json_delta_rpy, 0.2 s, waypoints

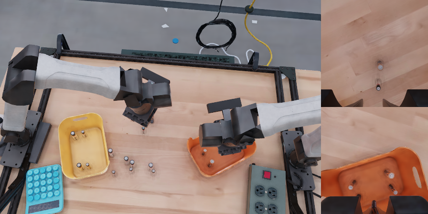R -15 -203 96, 32 2 -95, 26 -96 6, 7. L 62 71 93, 28 -10 -96, -42 -91 -3, 34. Camera -307 -7 967, 44 1 -90, 7 -100 2

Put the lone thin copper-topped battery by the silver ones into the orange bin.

{"right": {"position": {"x": -0.2, "y": -0.3, "z": -19.3}, "rotation": {"roll": 3.0, "pitch": -0.7, "yaw": -1.6}, "grip": 0.00}, "left": {"position": {"x": -0.1, "y": -13.5, "z": -22.3}, "rotation": {"roll": -2.1, "pitch": -1.8, "yaw": 3.2}, "grip": 0.46}}
